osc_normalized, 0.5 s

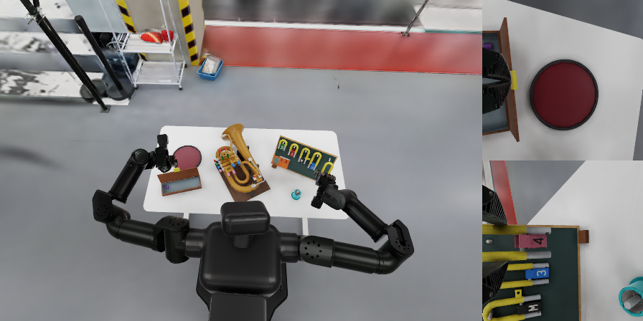R 436 -422 201, 63 -26 -73, 39 92 1, 45. L 459 400 184, 33 5 -94, 16 -99 0, 0. Camera -147 -10 1415, 47 3 -88, 5 -100 -1

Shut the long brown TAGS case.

[0.094, -0.047, -0.154, -0.011, -0.003, 0.010, 0.34, 0.000, 0.000, 0.000, 0.000, 0.000, 0.000, 1.00]
